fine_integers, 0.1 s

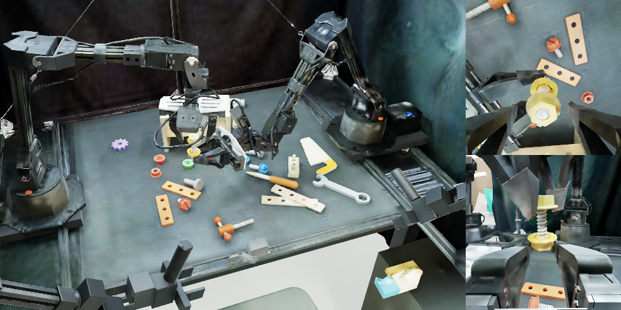R -85 86 152, -15 98 16, 99 15 0, 24. L -81 81 201, 5 4 -100, 33 94 5, 51. Camera -948 278 831, 75 -26 -61, -32 -95 0
-8484,8600,15216,-9897,-11509,-11553,2426,-8107,8060,20084,5168,30588,664,5092

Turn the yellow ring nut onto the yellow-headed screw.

-8484,8599,15216,-9897,-11509,-11553,1448,-8626,8172,20294,-3582,30729,469,5162
